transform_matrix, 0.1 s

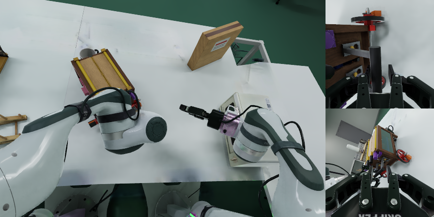R 448 -199 268, 44 85 -28, 26 -42 -87, 33. L 438 30 153, 43 26 -86, -74 -44 -51, 36. Camera 150 11 868, 43 -18 -89, -2 -98 19
right matrix: 0.859 0.260 0.442 0.448 -0.311 -0.422 0.852 -0.199 0.408 -0.869 -0.281 0.268; gripper: 0.033
left matrix: 0.514 -0.740 0.435 0.438 -0.858 -0.444 0.258 0.030 0.003 -0.505 -0.863 0.153; gripper: 0.036

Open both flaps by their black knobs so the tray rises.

right matrix: 0.859 0.259 0.441 0.448 -0.311 -0.420 0.853 -0.199 0.406 -0.870 -0.280 0.268
left matrix: 0.524 -0.731 0.436 0.437 -0.851 -0.449 0.271 0.032 -0.002 -0.513 -0.858 0.159; gripper: 0.035
